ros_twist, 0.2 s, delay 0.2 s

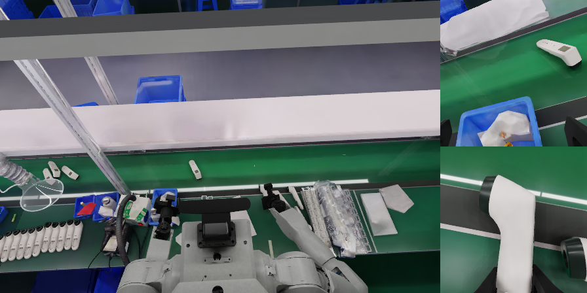R 483 -283 19, 60 11 -79, 19 -98 0, 26. L 449 248 181, 93 -2 -37, -14 -94 -30, 90. Camera -88 -16 1400, 57 -1 -82, -5 -100 -2

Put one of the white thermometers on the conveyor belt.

right_twist: {linear: {x: 0.003, y: 0.014, z: 0.128}, angular: {x: 0.01, y: 0.00, z: 0.01}}
right_gripper: {position: 0.009}
left_twist: {linear: {x: 0.000, y: 0.000, z: 0.000}, angular: {x: 0.00, y: 0.00, z: 0.00}}
left_gripper: {position: 0.089}
